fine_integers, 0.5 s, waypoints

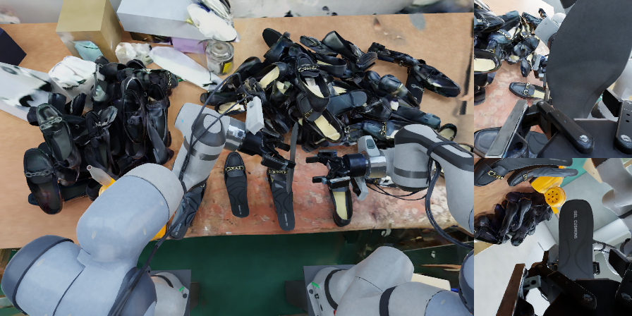R 347 -190 296, -4 100 -9, -88 1 47, 88. L 370 -128 351, -22 -91 -36, -88 3 48, 77. Camera 51 53 1123, 38 -2 -92, -3 -100 1
34735,-19029,29622,-10243,16270,15263,8800,37024,-12836,35077,15857,-11745,5247,7750

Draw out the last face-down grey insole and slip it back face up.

34119,-12829,29383,-11006,16770,15088,8799,37026,-12838,35065,15853,-11732,5250,3722
